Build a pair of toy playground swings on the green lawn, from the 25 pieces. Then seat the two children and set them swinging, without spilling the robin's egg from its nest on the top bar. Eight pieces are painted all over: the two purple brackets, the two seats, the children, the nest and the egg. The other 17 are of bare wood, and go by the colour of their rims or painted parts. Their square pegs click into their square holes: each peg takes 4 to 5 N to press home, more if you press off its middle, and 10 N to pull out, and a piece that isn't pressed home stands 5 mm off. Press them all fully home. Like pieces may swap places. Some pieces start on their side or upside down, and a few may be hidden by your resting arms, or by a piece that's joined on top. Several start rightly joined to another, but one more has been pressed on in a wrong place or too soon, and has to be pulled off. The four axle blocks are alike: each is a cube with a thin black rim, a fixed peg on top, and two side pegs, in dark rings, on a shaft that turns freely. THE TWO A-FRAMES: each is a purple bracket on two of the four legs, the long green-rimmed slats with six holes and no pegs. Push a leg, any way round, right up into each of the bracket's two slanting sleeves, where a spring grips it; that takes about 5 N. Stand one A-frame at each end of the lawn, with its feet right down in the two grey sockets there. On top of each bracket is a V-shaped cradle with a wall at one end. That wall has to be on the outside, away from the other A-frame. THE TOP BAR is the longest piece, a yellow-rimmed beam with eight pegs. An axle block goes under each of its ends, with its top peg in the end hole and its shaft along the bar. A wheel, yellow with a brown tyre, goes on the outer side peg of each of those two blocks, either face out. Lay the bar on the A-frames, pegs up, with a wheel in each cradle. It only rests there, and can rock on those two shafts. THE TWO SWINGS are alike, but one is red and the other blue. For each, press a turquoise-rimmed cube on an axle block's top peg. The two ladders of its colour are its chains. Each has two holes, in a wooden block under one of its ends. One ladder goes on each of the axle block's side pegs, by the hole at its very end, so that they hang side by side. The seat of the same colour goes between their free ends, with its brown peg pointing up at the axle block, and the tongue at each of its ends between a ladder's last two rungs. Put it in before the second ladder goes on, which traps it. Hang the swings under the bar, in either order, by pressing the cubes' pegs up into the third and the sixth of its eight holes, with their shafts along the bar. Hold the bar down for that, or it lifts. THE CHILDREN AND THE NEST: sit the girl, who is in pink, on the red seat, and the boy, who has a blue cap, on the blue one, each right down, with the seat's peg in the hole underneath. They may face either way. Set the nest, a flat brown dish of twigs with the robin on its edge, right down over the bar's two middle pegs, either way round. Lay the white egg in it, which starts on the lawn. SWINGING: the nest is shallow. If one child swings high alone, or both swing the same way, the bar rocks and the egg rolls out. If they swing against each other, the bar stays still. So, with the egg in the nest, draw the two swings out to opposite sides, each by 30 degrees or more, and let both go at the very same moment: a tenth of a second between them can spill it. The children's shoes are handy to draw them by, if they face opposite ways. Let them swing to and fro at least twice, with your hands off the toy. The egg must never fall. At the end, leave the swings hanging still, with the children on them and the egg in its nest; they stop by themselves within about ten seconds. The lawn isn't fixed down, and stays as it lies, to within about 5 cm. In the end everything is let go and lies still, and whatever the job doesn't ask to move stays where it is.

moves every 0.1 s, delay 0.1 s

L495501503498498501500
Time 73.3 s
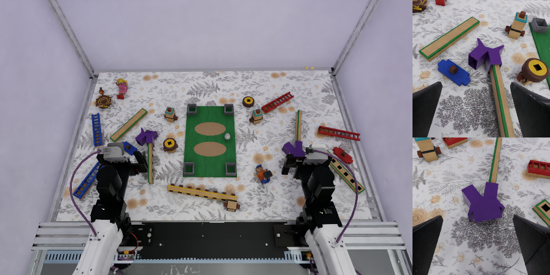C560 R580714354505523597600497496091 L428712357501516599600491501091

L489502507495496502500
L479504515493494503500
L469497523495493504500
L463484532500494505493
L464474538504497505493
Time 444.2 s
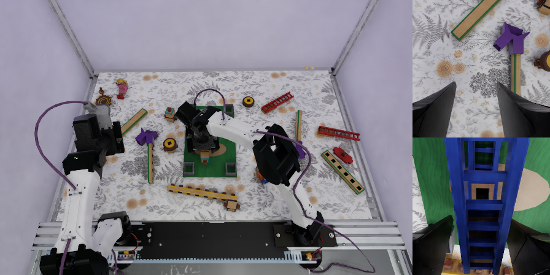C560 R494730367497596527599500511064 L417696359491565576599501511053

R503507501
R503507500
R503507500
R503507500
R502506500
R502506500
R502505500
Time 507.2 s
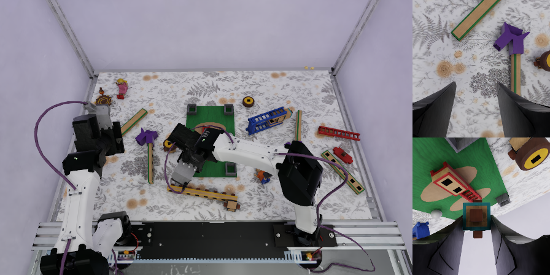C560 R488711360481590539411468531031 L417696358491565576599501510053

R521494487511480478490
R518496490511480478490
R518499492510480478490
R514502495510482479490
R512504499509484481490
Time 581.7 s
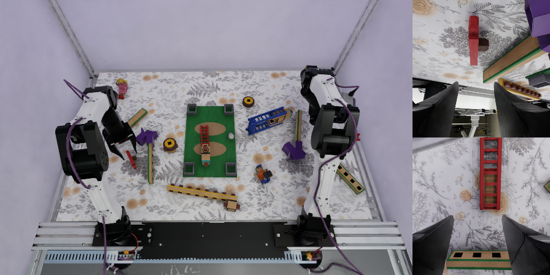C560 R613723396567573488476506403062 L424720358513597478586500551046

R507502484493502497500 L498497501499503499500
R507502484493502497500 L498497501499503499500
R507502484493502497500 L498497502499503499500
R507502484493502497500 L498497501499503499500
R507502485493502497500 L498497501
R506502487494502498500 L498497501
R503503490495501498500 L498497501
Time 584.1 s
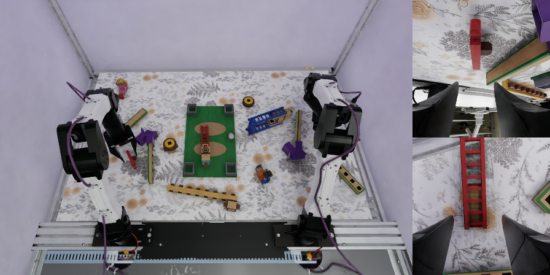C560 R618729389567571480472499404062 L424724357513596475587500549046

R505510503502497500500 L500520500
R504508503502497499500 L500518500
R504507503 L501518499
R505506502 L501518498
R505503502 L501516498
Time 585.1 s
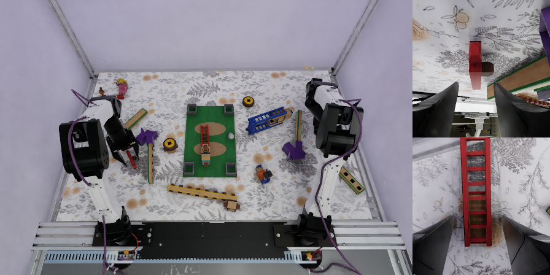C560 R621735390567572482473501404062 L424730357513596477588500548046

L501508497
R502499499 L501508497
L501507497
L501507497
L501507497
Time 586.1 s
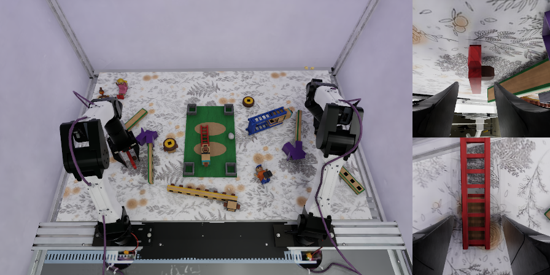C560 R621735389568571483475500403062 L424732356513596477588500548046

hold
hold
hold
R499499500500500501460 L500501500500499501460
R499499501500500501460 L500501500500499501460
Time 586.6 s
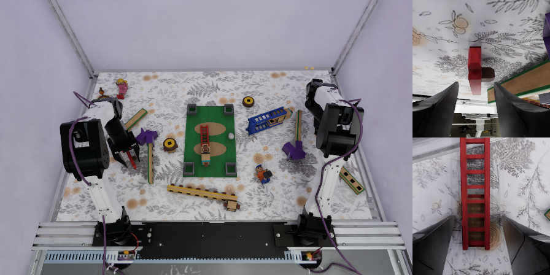C560 R622735389568571482475500403051 L424732356513597477588500548032

R498499501500500501460 L500501500500499501468
R498499502501500501469 L500500499500499501490
R497499503501500501469 L500500499500499501490
R497499503501500501469 L500500499500499500490
R497499503
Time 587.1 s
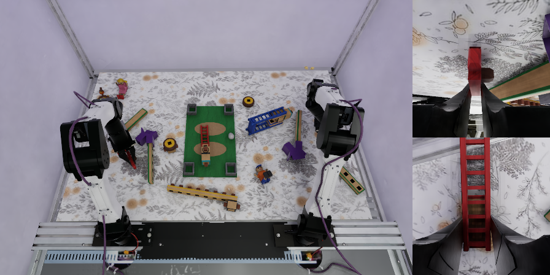C560 R622735389568571482474500403032 L424732356512597477588500548011

R497499503
R497499503
R497499503
R497499503
R497499503
R497499503
R497499503
R498499503
R498499503
R498499503
R498499503
R498499503
R498499503
R498499503
R498499502
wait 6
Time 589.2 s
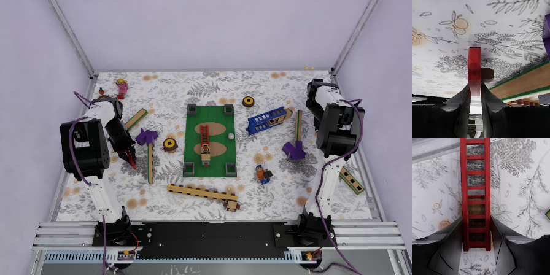C560 R622735389568572483474501403032 L424732356512597477588500548011

hold
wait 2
R501493500 L500493499
R501485500 L500485499
R499472500500498499490 L500473499501501500490
R496463499500495499490 L499461499502502499490
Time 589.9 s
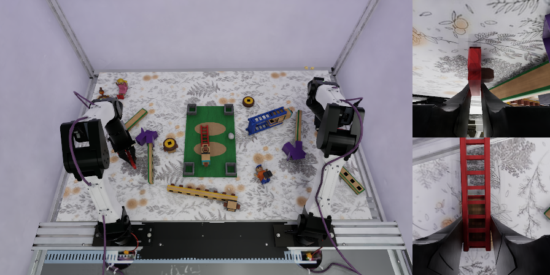C560 R622732390568572483474501403032 L424732356512596476588501548011

R488458497500487499490 L503454503508507496490
R480454496500480499490 L507452508515513493490
R469460494499474499490 L513457509518517491490
R461470494498472499490 L517463511518519489490
R468485498498477499490 L516471511515516490490
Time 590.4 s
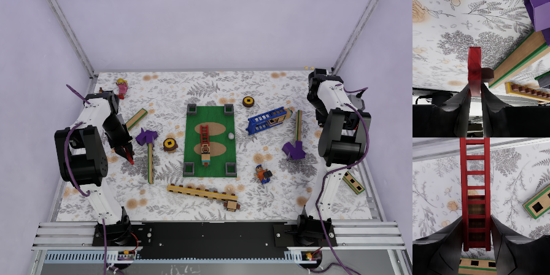C560 R614716387570572497493502400032 L426721356514598487592492539011

R467491499498479499490 L518475513514516490490
R465494498499479499490 L519475516516516490490
R464495496499480499490 L519474518517515490490
R459491496500479499490 L521473521519515489490
R458490498501480500490 L522473523520515489490
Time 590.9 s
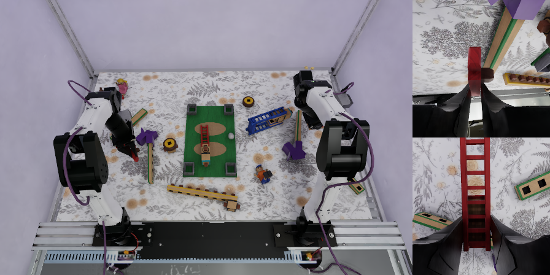C560 R601711385569571513518500402032 L431717357521598493595481524011

R459493496501481500490 L522474524520515489490
R457496495500480500490 L524475525521516489490
R456498494500480499490 L525474526522516489490
R455498495500480499490 L526474527522516489490
R454499495500481499490 L527475527522516489490
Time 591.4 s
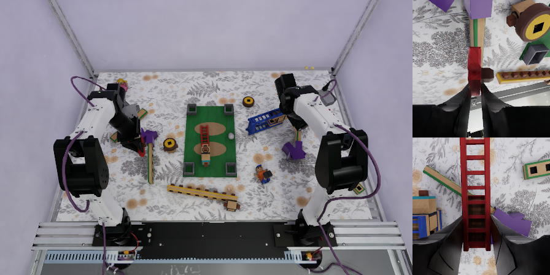C560 R584708382564571529541500409032 L438714361529596502595470507011

R454500494501481500490 L527475527522516489490
R454502493500481500490 L527475527522516489490
R468503495500486500490 L521477523519512490490
R468503497501486500490 L522477523519512490490
R466504496501485500490 L523477524519513490490
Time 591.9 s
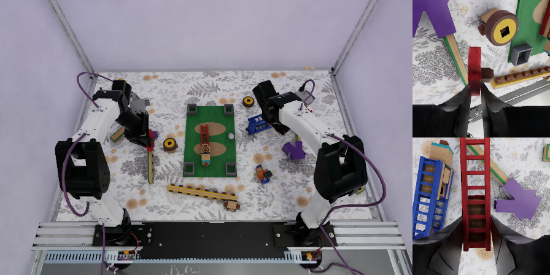C560 R568706380557571541558501419032 L444712365538592510593463491011

R457504493501483499490 L527477525520515489490
R465503496501486500490 L523478521518513490490
R465503496501486500490 L524478522519513490490
R465504496501485500490 L525478523520514490490
R458505495501483500490 L528478524521515489490
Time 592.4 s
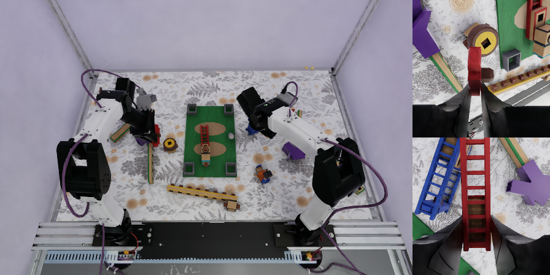C560 R555706377550571550571500429032 L450711370545588516588459477011

R451506493501480500490 L531478523521517488490
R451506493501479500490 L532479523522517487490
R455507494501481500490 L531481523521517487490
R454509494501480499490 L532483523521517487490
R453511494501479499490 L533484523522518487490
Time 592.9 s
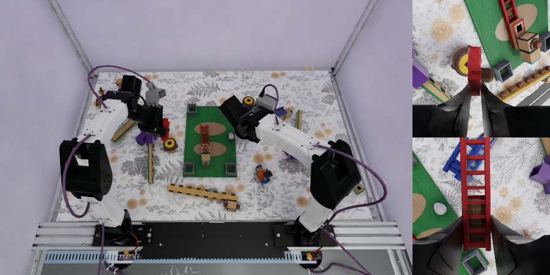C560 R538706374536570561586501448032 L458708375555580522580457458011

R457512496501480499490 L531486522520517488490
R456515496500479499490 L533488522521518487490
R454518496500477499490 L535489524522520487490
R462518497499480498490 L530490521519517488490
R462519497500478498490 L533491522520519487490
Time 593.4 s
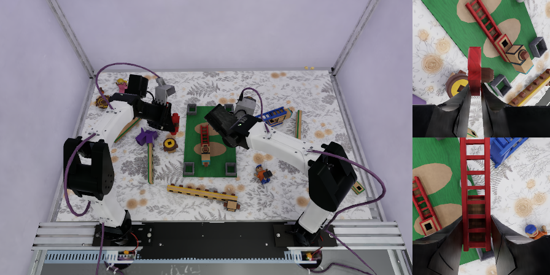C560 R522707371520570569596502471032 L467708380566571525568458439011

R463519498500476498490 L535491523522520486490
R470517500500476499490 L538492524524522485490
R476515501501478499490 L540493524525523485490
R484511504501484500490 L539493523526524484490
R488507504502489501490 L538493523527524484490
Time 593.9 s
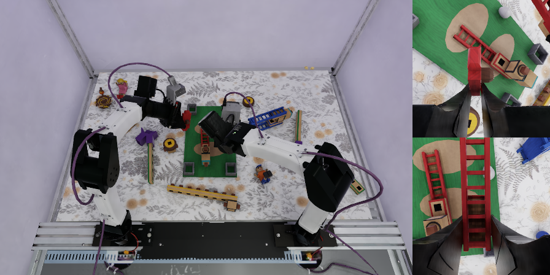C560 R515711369506571570600498493032 L477712386578559523550464422011

R490502505502493502490 L536494522528524483490
R492502504502496502490 L535495520528525483490
R494502503502497502490 L533497518528525483490
R494502503502497502490 L531498516529525483490
R494502503502497502490 L525498515529524483490
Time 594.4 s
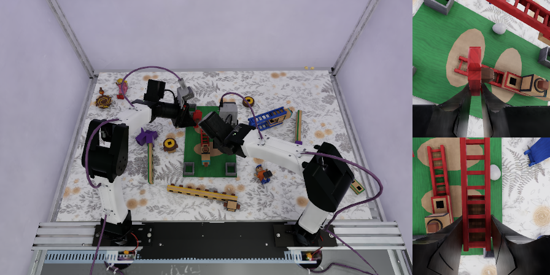C560 R514711370504571570600499496032 L487718392589544515527476407011

R495502503502497502490 L520497513529523483490
R495502503502498502490 L515492511525519485490
R495502504503498502490 L512491507520515488490
R495502504503498502490 L510489505517512490490
R495502504503498502490 L508490505514510492490
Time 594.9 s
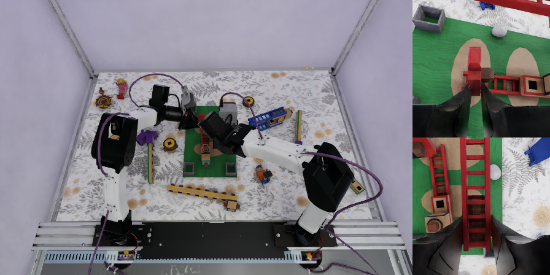C560 R513711370503571570600499497032 L491723394594532507510491401011

R496503503502498501490 L506494504512509492490
R496503503502498501490 L506495502510508493490
R496502503 L505495502509507494490
R496502503 L504495502508506494490
R496502503 L504496501507506495490
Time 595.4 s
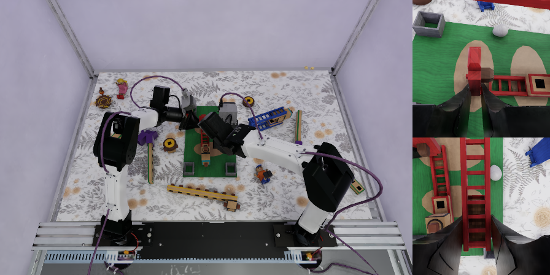C560 R513711370503571570600499497032 L491725395595530506507496400011

R496502503 L504496501506506495490
R496502503 L504494500506505495490
R496502503 L504492500506505495490
R497502503 L504491500506505495490
R498502501 L503491500505505495490
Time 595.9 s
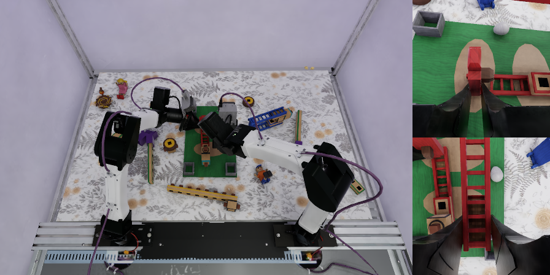C560 R513711370502570571600500498032 L491727395595530505506497400011

L503491500505505495490
L503491500505505495490
L503491500505505495490
L503491500505505495490
L503491500505505495490
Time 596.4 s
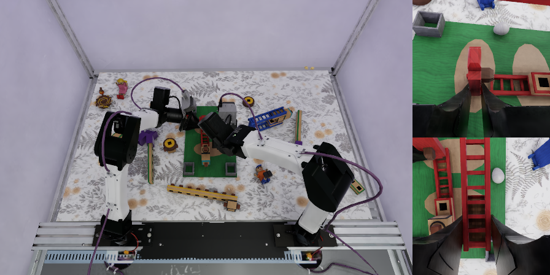C560 R512712371501570572600500498032 L492726395596529505506498400011

L503492501504504496490
L502494501503503497490
L501495502502502498490
L500495503
L500496503
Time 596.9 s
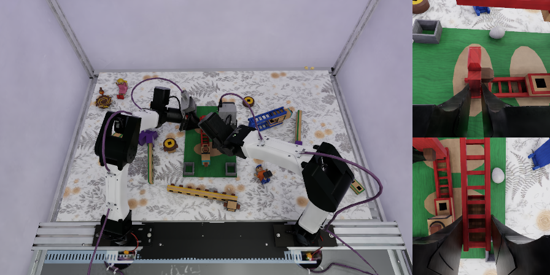C560 R512712371501570572600500498032 L492725394597526502502499400011

L500496504
L500496504
L500496504
L500495504
L500495504
L500495504
L500495504
L500495504
L500495504
L500495504
L500495504
L500495504
L500496504
L500496504
L500496504
L500497504
L499497504
L499497503
L499498503
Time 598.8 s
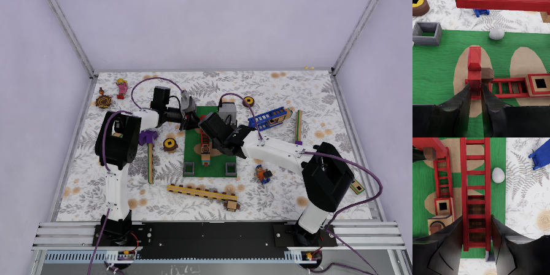C560 R512712371501570572600500498032 L493725395597525502501501400011

L499498503
L499498503
L499498503
L499498503
L499498502
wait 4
L501502498
L503503497
L503504497500499500490
L502506497500498499490
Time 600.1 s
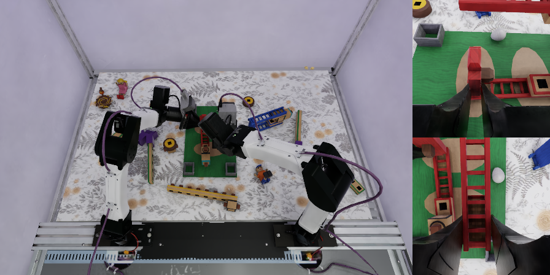C560 R512712371501570572600500498032 L493724396597525502502502400011

L502508496
L501510494
L501509494498498500490
L501509494497498501490
L501510493497498501490
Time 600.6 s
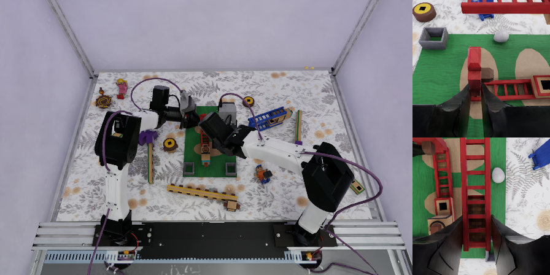C560 R512712371501570572600500498032 L493724396597523504503505400011

L501509493496499501490
L501509493496499501490
L501509493496499501490
L501509493496499501490
L501508493496499501490
L501509493496499501490
L501509493496499501490
L501509493496499501490
L501509493496499501490
L501509493496499501490
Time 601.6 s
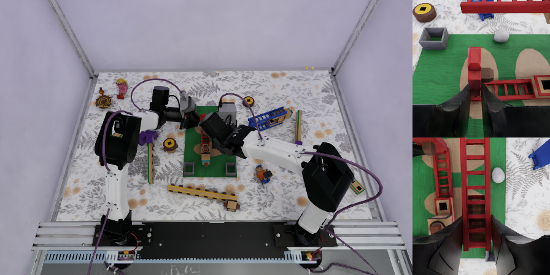C560 R512712371501570572600500498032 L493724396597523504503506400011

L501508494496499501490
L501505496497499501490
L501503499
L501502500
L501502499
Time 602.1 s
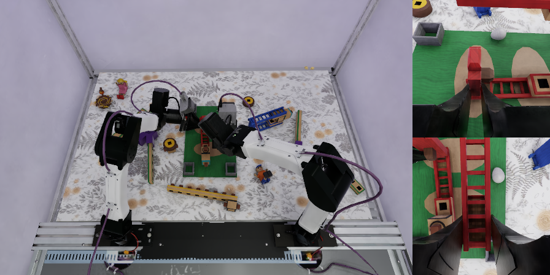C560 R512712371501570572600500498032 L492726395597523504503502400011

L501502499
L501502499
L501502500
L501502500
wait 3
L501503500
L501504500
L501506500
L501506500
L502508500
L501508501
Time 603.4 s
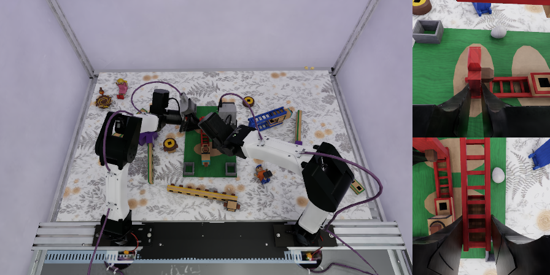C560 R512712371501570572600500498032 L492727394597523504504502400011

L502508501
L501507501
L501506500
L501505500
L501503500
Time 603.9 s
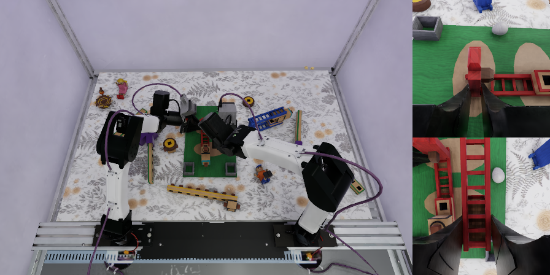C560 R512712371501570572600500498032 L492729395597523504504502400011

L501503500
L501502500
L501503500
L501503500
L501503500
L501502500
L501502500
L501503500
L501502500
L501502500
L501502500
L501503500
L501503500
L501502500
L501502500
L501502500
L501502499
L501502500
L501502500
L501502500
L501502500
L500502500
R493499499 L501502500
R486498498500498500490 L500502500
R476496498 L500502500
R469492500 L500502500
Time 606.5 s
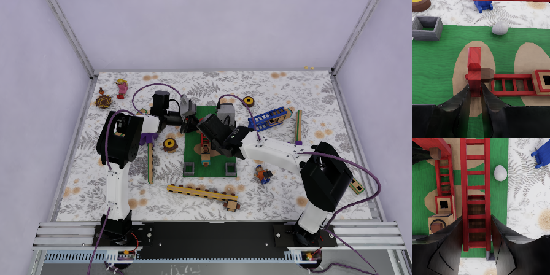C560 R510714369501571571600498501032 L493729395597523504504502400011

R467487502501500502490 L500502500
R472487502 L500502500
R480488502501502501490 L501502500
R490490503501503500490 L500502500
R493493503502503500490 L500502500
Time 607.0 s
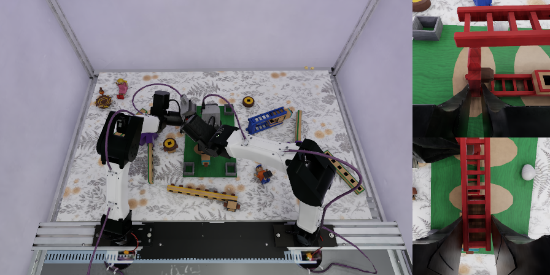C560 R498712369497571570600500505032 L493729395597523504504502400011

R493494504502503500490 L500502500
R492494504502503500490 L500502500
R493496504502503501490 L501502500
R497497504503504501490 L500502500
R499498505503504501490 L500502500
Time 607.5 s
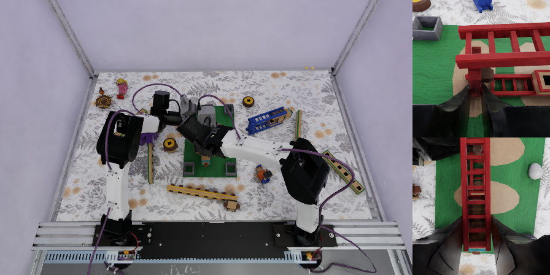C560 R496713368497572569600499506032 L493729395597523504504502400011

R500499505503504501490 L500502500
R500501505503503501490 L500502500
R500500505503503501490 L500502500
R500500504503503501490 L500502500
R501499504502503500490 L500502500
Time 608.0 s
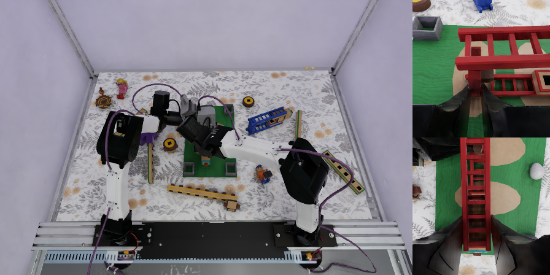C560 R496714369497572570600499505032 L493729395597523504504502400011

R501499504502503500490
R501499504502503500490
R501499504502503500490
R501498504502503501490
R501498504502503501490
R501498504502503501490
R501498504502503501490
R501498504502503501490
R501498504502503500490
